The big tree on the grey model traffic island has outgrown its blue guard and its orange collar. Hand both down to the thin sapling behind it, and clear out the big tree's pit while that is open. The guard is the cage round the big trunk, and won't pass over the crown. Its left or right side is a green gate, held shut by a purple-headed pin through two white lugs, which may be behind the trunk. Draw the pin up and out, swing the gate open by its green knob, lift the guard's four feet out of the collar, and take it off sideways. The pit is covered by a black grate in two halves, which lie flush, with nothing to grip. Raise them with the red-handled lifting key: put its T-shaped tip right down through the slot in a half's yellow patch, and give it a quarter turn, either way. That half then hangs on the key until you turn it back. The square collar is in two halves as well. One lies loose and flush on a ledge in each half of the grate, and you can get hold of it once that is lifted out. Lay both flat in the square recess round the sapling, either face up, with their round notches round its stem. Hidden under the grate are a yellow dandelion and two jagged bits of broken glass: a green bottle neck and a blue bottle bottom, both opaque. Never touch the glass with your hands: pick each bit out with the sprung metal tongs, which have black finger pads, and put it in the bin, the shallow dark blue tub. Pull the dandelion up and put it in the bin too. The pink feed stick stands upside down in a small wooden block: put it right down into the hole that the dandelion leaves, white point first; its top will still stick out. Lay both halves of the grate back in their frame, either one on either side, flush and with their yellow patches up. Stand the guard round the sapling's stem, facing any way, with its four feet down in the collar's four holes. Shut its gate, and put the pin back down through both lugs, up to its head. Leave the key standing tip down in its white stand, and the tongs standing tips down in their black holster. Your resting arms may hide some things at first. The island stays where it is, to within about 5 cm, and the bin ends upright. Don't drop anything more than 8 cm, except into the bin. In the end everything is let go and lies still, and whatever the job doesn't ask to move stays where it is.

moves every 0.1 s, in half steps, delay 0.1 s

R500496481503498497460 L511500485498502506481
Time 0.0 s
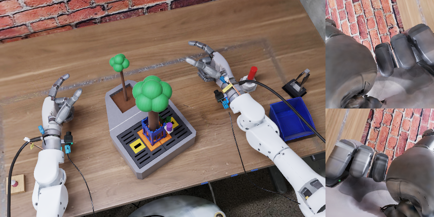C562 R522736424402491517488456411094e602716298 L433736393579490560449545574094e435716247

R498490464507496492460 L524502470498502512481
R495484427512490483467 L548504439495504522493
R493476400515486477486 L567508416493508529500
R491472378516484474494 L587508401491510537500
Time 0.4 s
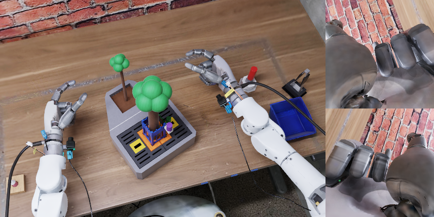C562 R521732412401501511489465407036e611713292 L440735384581503559445539574074e431714237

R490472367519482472500 L595510395492510541500
R490472363520480468500 L607504397491512543500
R490474363520480468500 L610504402488512545500
R486476362523480467500 L618498415489512551500
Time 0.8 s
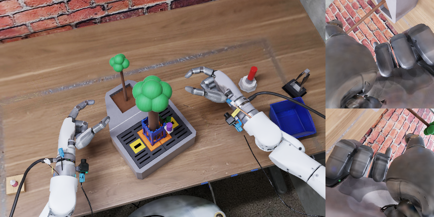C562 R520727387403522501495481402036e627703283 L458736365578533553439524575074e424708221

R481478363523478465500 L626496423489514555500
R471486376521480467500 L620492451489514555500
R462492392520480468500 L608492475488514553500
R461504428512486481500 L578488499492512539500
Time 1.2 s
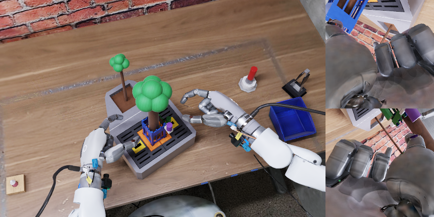C562 R515724363412546493506497400036e638691279 L479737355561567543439506579074e420703218

R465512458507492492500 L556486509496510526500
R480512483 L527494508500504515500
R491502495 L513492504
L504498501
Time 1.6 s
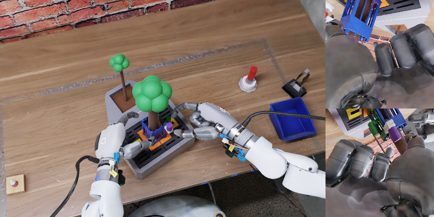C562 R511726358414550491510500400036e639690279 L486736356554574539441500581074e420705225

hold
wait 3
R489510501
R479522502
R475526501
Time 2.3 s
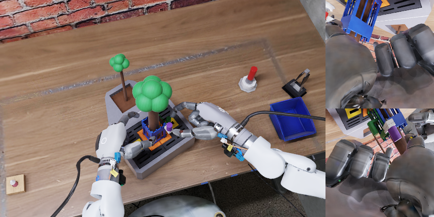C562 R509727358414550492510500400036e637692279 L486736356554574539441500581074e420705225

R475526499
R485516500
R494508498
hold
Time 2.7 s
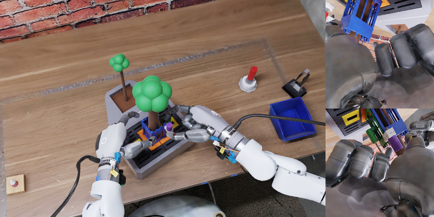C562 R505730358413549491510500400036e634696279 L486736356554574539441500581074e420705225

hold
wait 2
R500500500500502500464
R500500500500502500464
R500500500500500500489
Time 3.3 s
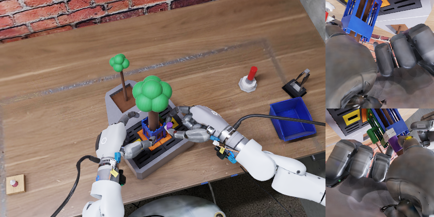C562 R505730358413549492509500400009e634697279 L486736356554574539441500581074e420705225

R501502498500500500493
R501502498500500500493
R500502500500500500493
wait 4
R501492496
R500484492
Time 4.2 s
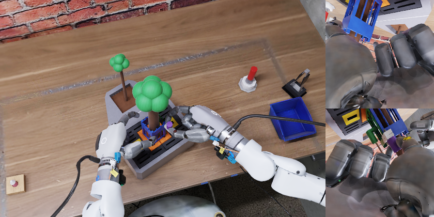C562 R505730358414550492509500400009e635696279 L486736356554574539441500581074e420705225

R500466494
R501452498
R509460511505496491493
R516474522507494483493
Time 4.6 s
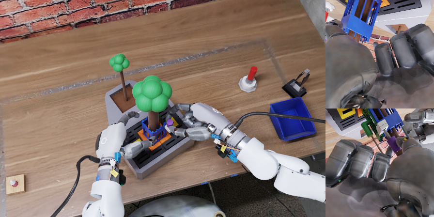C562 R506724357415552491510500401009e637692281 L486736356554574539441500581074e420705225

R535504548516490469493
R547524567524484457493
R554546590528480444493
R549554599531478438493
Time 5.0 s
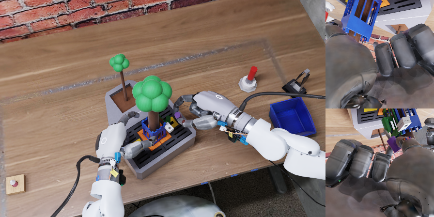C562 R514730368435576491523508403009e638685290 L486736356554574539441500581074e420705225

R539562600531478438493e467514565
R526568594531478438493e455530566
R516568593529478438493
R514568596529478438493
